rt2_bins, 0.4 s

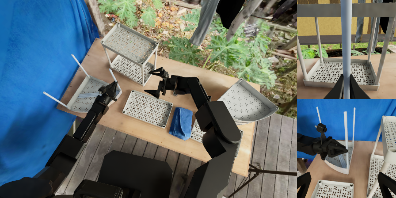R 544 -11 267, 3 97 -22, 100 -3 0, 99. L 546 184 165, 97 -26 2, -26 -97 1, 8. Camera 191 -90 1026, 33 8 -94, 21 -98 -1

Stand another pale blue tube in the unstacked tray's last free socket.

0 128 128 128 128 128 128 1 128 129 126 129 129 129 255
